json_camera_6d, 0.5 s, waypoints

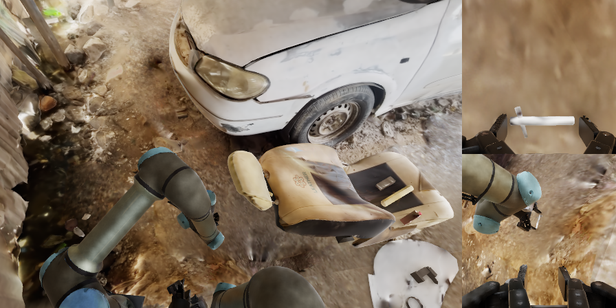R -163 468 863, -8 -5 100, 48 88 8, 40. L -143 403 1361, -12 66 74, -91 22 -35, 84. Camera 1171, 0 -63 -78
{"right": {"position": [-0.163, 0.468, 0.863], "rotation": [0.875, -0.481, 0.046, 0.477, 0.875, 0.077], "gripper": 0.040}, "left": {"position": [-0.143, 0.403, 1.361], "rotation": [0.395, 0.717, -0.574, -0.911, 0.224, -0.347], "gripper": 0.084}}

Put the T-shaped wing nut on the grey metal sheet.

{"right": {"position": [-0.163, 0.468, 0.863], "rotation": [0.875, -0.481, 0.047, 0.477, 0.876, 0.076], "gripper": 0.040}, "left": {"position": [-0.143, 0.408, 1.368], "rotation": [0.396, 0.717, -0.573, -0.910, 0.225, -0.347], "gripper": 0.084}}
